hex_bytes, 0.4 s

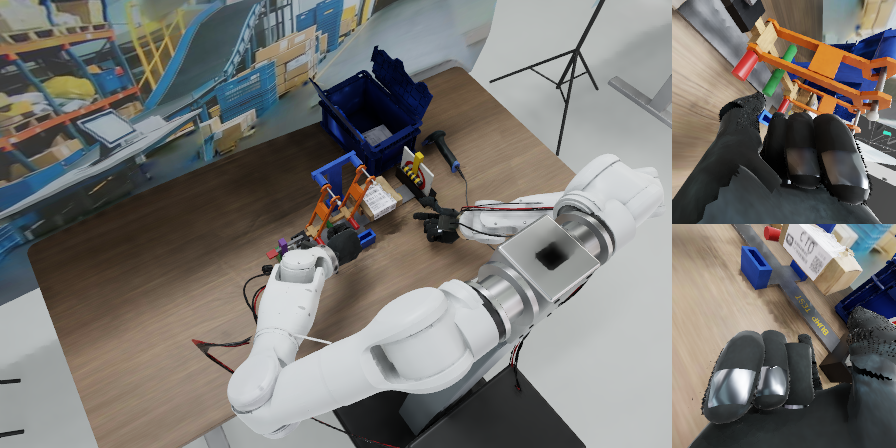R 231 1111 737, -76 -1 65, 5 -100 5, 49, tips -27 -111 194, -21 -178 194, -19 -128 102, 4 -122 105, 16 -120 95. L 10 1083 627, -18 80 57, 82 -20 54, 22, tips -16 117 193, -18 154 195, -21 118 118, -1 114 120, 10 115 110. Camera 1187, 0 85 53, 100 0 0

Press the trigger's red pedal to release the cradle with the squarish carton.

800800800800800800727800800800800800800800800800800800800800800800800804755800800800BCA800800800800800800800800800800800800800800800
